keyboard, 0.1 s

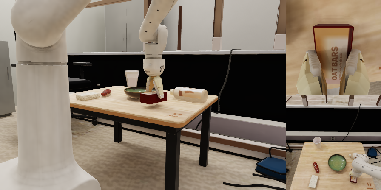R 51 169 921, 0 100 0, 70 0 -72, 67. Camera 225, 0 18 98, 100 0 0

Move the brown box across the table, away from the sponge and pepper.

> f2 x41
